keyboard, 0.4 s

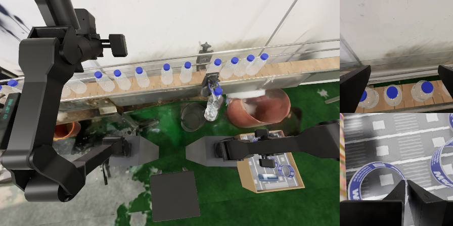R 504 740 29, 50 87 -3, -5 -1 -100, 1. L -235 345 368, -2 63 78, 100 2 1, 86. Camera 635, -2 95 31, 100 2 0

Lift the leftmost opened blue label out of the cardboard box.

R> d1 r36 w2 q1 x1
